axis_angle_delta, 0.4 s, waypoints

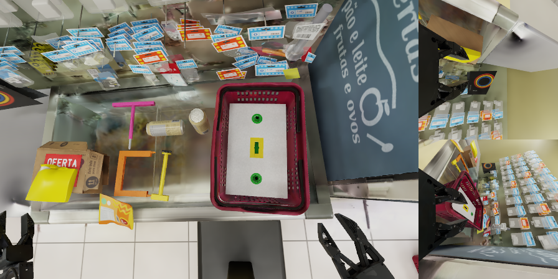R 216 -240 263, 89 45 -13, 44 -89 -6, 47. L 226 739 225, 86 45 -23, 19 13 97, 65. Camera 296 -6 882, 24 12 -96, -1 -99 -13

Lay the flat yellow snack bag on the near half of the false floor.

right position: 0.0 0.0 0.0; gripper: 4.7
left position: -1.6 -3.8 -7.4; rotation: 0.29 -0.65 -0.71 12.6; gripper: 6.5
